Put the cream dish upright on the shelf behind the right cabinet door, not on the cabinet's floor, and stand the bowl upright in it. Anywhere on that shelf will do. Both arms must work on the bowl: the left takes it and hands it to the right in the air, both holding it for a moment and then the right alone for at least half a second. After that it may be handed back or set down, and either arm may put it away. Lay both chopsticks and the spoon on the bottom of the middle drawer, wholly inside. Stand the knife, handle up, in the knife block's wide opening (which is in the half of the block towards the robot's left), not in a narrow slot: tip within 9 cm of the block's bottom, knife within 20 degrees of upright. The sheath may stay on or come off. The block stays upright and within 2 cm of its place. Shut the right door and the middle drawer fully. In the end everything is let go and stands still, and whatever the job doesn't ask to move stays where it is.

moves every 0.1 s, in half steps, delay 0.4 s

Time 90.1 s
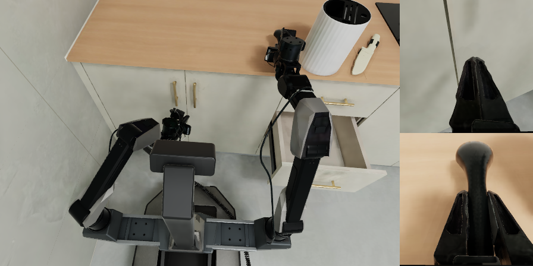C558 R576638435517521596598500483022 L490719413543527586589500455000

R511490419494500501490
R513490419496500501490
R515496419494502503490
R519500420494502503490
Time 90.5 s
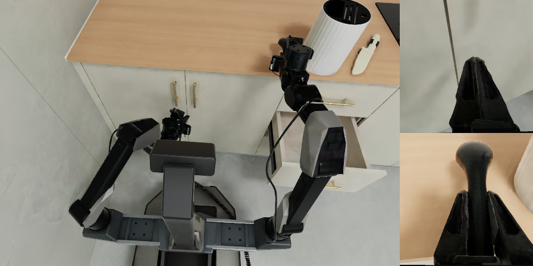C558 R577636418517526595598500482022 L490719413543527586589500455000

R519502422496502501490
R523508422494504501490
R525512423494504501490
R526520427494504501490
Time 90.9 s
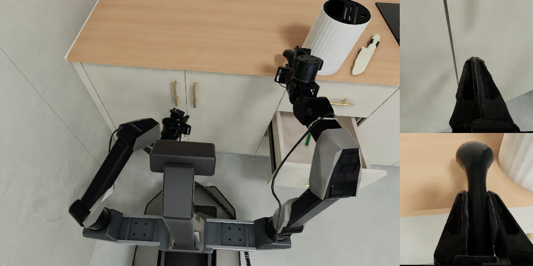C558 R579636403517531594598500482022 L490719413543527586589500455000

R530526429494504503490
R533536438492504503490
R536542442492506501490
R537554455488506502490
